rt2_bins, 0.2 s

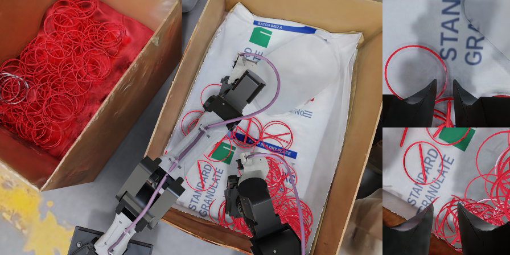R 236 -50 277, 47 34 -82, 31 -93 -20, 31. L 490 3 187, 55 -3 -84, -9 -100 -2, 22. Camera 231 57 1097, 17 4 -98, 23 -97 0

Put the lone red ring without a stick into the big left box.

0 128 128 128 128 128 128 168 127 128 120 128 130 128 187
